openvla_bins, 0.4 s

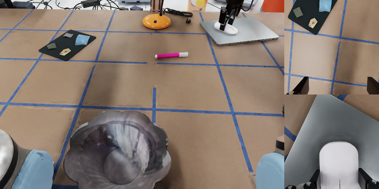R 395 -320 904, 1 68 73, 76 -49 44, 59. L -211 -322 511, -2 70 71, 100 -5 7, 88. Camera 481, -1 -68 -73

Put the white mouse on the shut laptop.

128 128 128 128 128 128 72 128 128 128 128 128 128 255
